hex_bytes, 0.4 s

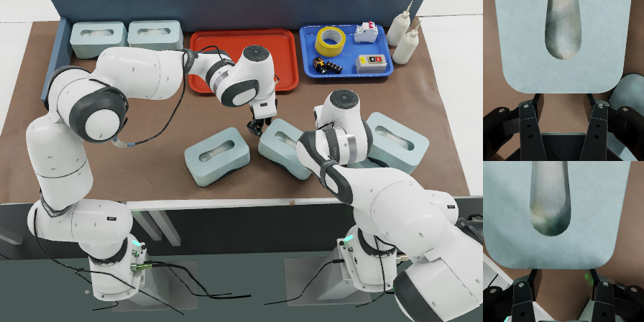R 259 1109 536, 2 100 0, 57 -2 82, 52. L 75 1115 655, 10 99 -9, -59 -1 -81, 52. Camera 1175, 0 90 43, 100 0 0

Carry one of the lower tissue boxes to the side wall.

8D07EF5548078987EE6799567EA5BD80F8627FF68C
